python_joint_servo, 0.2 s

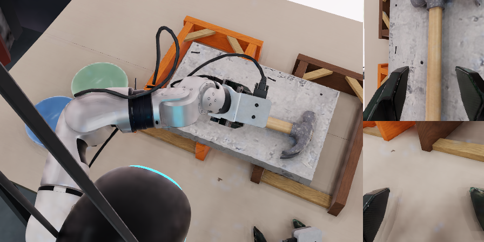R joints 4 -25 -6 -9 24 16 41, 265 -145 21, 70 65 -30, 61 -76 -21, 82. L joints -109 39 -79 10 -37 50 -33, 397 -9 178, 53 -37 -76, -83 -5 -55, 48. Camera -99 -105 893, 49 23 -84, 42 -91 0
right.servo_j([0.062, -0.442, -0.098, -0.156, 0.419, 0.286, 0.708])
right.gripper.move(0.082)
left.servo_j([-1.906, 0.687, -1.380, 0.181, -0.649, 0.864, -0.569])
left.gripper.move(0.048)

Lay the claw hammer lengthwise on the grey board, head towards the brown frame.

left.servo_j([-1.912, 0.691, -1.370, 0.172, -0.651, 0.868, -0.563])
